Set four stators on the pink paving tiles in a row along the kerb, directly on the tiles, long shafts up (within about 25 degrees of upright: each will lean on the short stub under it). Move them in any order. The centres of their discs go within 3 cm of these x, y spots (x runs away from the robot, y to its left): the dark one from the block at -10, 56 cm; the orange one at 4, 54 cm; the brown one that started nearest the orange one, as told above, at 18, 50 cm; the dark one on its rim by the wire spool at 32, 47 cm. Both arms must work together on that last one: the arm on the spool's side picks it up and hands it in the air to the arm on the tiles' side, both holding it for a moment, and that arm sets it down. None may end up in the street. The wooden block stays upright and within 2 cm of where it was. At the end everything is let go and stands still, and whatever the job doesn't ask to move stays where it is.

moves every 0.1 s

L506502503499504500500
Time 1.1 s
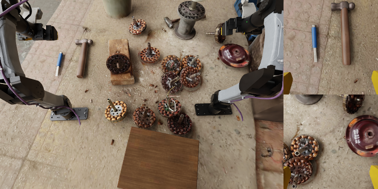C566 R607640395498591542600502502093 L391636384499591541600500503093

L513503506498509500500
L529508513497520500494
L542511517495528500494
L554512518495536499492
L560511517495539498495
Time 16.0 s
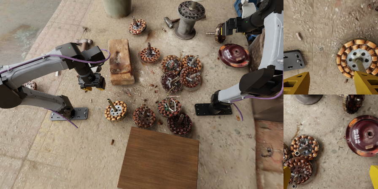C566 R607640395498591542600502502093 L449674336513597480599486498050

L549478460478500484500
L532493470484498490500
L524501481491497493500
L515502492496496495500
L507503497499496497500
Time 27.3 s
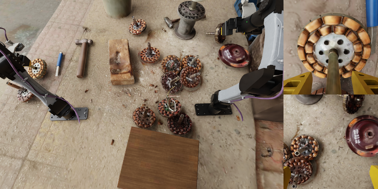C566 R607640395498591542600502502093 L337685382526595516597475492044

L492441484502500500500
L527449494497503497500
L560461506493506496500
L591480514488509494500
L603490517486508495500
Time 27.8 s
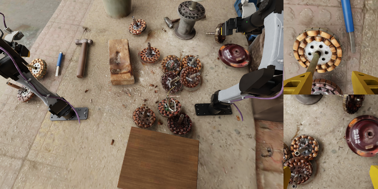C566 R607640395498591542600502502093 L350670386523596514596479484044

L600498509485505497500
L592503502485502499500
L587505497487500502500
L585505495488500505500
L583504492491500508500
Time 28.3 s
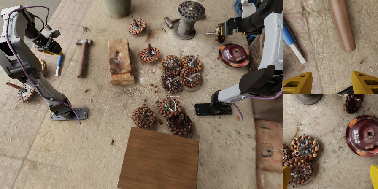C566 R607640395498591542600502502093 L391670388523597494593476473044

L581504492493500509500
R502506503500501497500 L579504487495500510500
R504511507501502495500 L578504485497499511500
R508524516502505489500 L577503481499498511500
R511532524505507484500 L577501479501498511500
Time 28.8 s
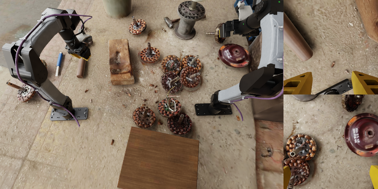C566 R607646397502592539600497502093 L428671380510599487591485461044

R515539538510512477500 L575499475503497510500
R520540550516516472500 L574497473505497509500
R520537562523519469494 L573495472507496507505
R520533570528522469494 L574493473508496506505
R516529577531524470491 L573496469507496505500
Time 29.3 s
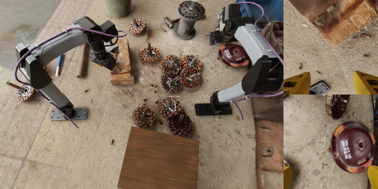C566 R609669412535582544593465490087 L461668363502600492587494451048

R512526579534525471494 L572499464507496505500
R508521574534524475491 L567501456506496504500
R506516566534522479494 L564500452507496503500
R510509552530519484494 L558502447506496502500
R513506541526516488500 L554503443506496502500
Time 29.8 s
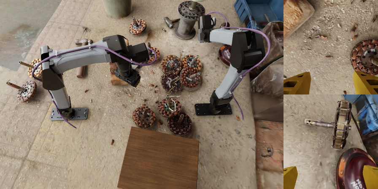C566 R610686436564556553577447464076 L490667339504600498584496445048

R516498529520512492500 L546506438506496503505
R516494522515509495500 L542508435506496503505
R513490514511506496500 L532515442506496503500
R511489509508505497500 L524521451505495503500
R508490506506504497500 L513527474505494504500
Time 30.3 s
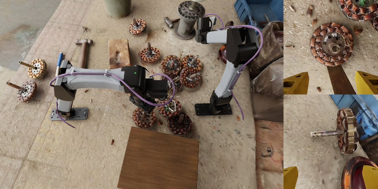C566 R613687442568548555573450453075 L505669310506600501581496441053

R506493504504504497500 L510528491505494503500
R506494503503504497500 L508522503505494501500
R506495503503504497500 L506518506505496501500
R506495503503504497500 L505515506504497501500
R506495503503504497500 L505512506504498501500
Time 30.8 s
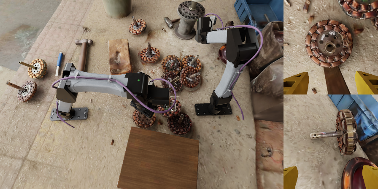C566 R613686442569547556572450452075 L506672309505600502583497444053

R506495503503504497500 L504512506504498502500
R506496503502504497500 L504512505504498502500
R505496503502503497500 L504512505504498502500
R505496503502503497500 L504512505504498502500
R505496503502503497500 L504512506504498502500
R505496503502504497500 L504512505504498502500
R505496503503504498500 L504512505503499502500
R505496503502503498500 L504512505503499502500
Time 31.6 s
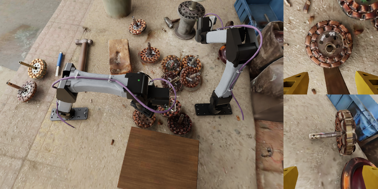C566 R613686443570546555572449452075 L506672309505600503583497445053

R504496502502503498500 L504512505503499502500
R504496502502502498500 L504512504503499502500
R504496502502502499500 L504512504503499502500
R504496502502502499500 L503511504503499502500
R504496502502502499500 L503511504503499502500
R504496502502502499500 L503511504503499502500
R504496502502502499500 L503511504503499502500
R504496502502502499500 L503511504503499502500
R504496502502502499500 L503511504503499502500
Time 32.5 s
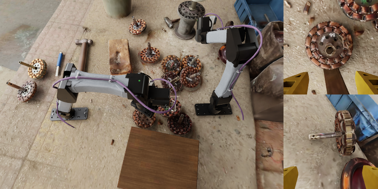C566 R613686443570546555571450451075 L506673309505600504584498445053

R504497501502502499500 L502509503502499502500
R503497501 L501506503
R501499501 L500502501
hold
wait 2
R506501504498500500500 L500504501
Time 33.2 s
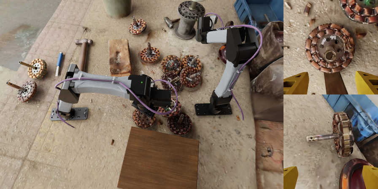C566 R614685443571544555570450449075 L507675310503600505584500445053

R513501507496499501500 L500508502
R527502512491497505500 L501517503501500500500
R536505515486493508500 L502522504502500500500
R540510515483490510500 L504523505502500499496
R537517512481488512500 L506521505502500497500
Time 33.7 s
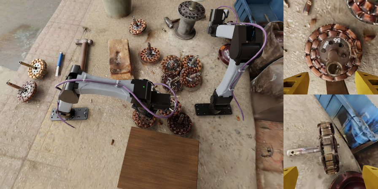C566 R631680449570549552571452449075 L506684310501600507584503446051

R526526513483487511500 L507520505502500497495
R517531516486487509500 L506519506502500497500
R508533517489489507500 L507515506501500497500
R504531517492490505500 L506514506
R501524516495492504500 L506511506501500498500
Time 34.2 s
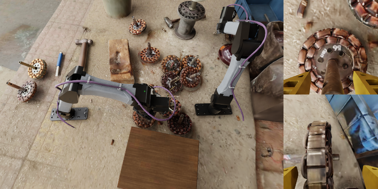C566 R641689455563559550577451459075 L507691311502600508584503446047

R502518514497494504500 L504511506
R500510513500495504500 L503510506
R499507511501495503500 L502508505
R496504508501495503460 L501505505501501500460
R495503508501495503460 L500503505501501500460
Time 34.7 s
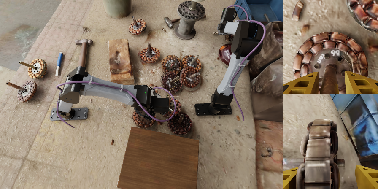C566 R643693458561561550579451463047 L508693312503600509584502446022

R494502507501496503460 L499502505501501500473
R499498505502498502464 L500501504500500500485
R500497504502499501467 L500502504500500500484
R500497504502499501467 L500502504500500500484
R500497504502499501467 L500502504
R501489507505499500490 L502499504500501499490
R503482510508500499490 L503496504501501497490
R506462517515501497490 L507490505501500495490
R509442523522502495490 L510484505501500493490
R513417527531504492490 L513474505501500489490
R516392531540506490490 L517464505501500486490
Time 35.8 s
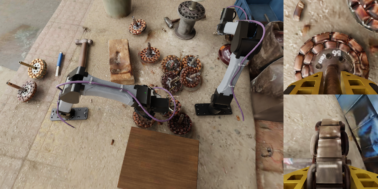C566 R642693458560562551580452464034 L508694312503600509584503446017

R519368532549508488490 L514455503501500485490
R521343533557510487490 L512446501501500485490
R520326527558510486490 L510441500501500484490
R518309521559511486490 L508435499501500484490
R517303517558510487490 L508433499501500483490
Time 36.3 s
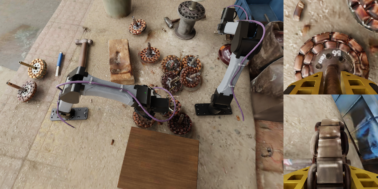C566 R643692459561560552579452463034 L508694312503600509584503446017

R516299513558510487490 L508430499501499483490
R515305510556510487490 L508430500501499483490
R514311507554510487490 L508431500501499483490
R514314506554510487490 L508432500500500483490
R515314506554510487490 L507433500500500483490
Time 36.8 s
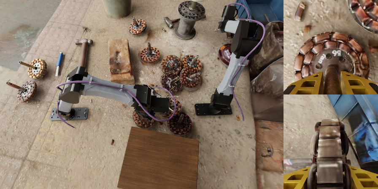C566 R643689460561559553579452462034 L508693312503599510585503447017

R515312508555510487490 L507433499500500483490
R515311508556510487490 L507433499500500483490
R515311508556510487490 L507433499500500483490
R515311509556510487490 L507433499500500483490
R516306503556510487490 L504424500500501483490
R516301497555510487490 L501417501499501483490
